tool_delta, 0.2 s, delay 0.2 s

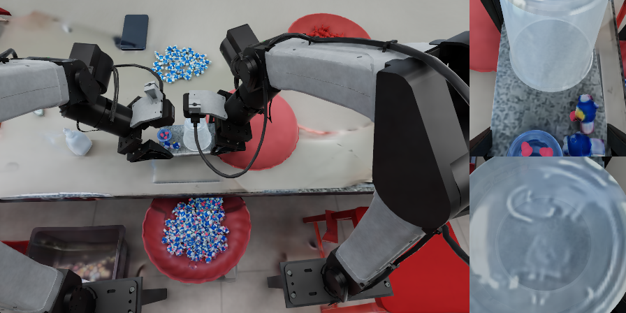R -22 501 288, -49 87 -9, -11 4 99, 72. L -123 499 278, 69 72 4, 11 -5 -99, 72. Camera 578, 4 90 43, 100 -4 0

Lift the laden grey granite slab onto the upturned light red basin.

R433539434497499497483 L584456547504501502482
